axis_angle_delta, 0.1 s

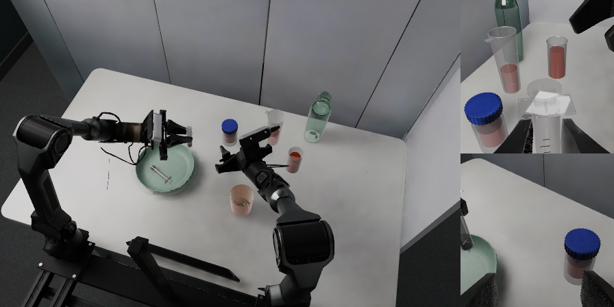R 351 -70 206, 65 65 -40, 68 -73 -7, 55. L 359 72 188, 38 -88 -27, -92 -40 1, 16. Camera -209 -231 1119, 50 15 -85, 29 -96 0

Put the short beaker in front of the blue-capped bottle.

right position: 1.0 -6.9 -3.3; rotation: -0.30 0.28 -0.91 14.4; gripper: 6.3
left position: 0.1 0.0 -0.2; rotation: 0.77 0.41 0.50 1.0; gripper: 0.0
